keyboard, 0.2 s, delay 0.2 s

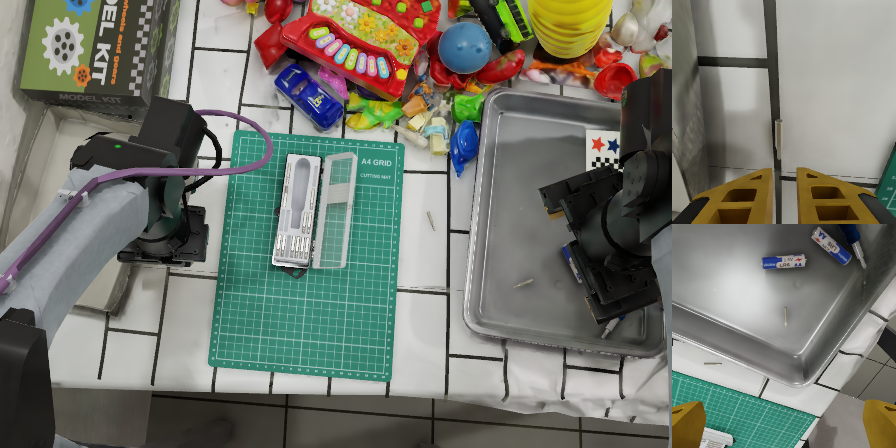R 238 669 118, -1 100 -1, 34 -1 -94, 78. L -199 820 149, -10 99 -9, 99 9 -6, 8. Camera 849, 0 98 22, 100 0 0

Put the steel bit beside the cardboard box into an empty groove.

L> x1
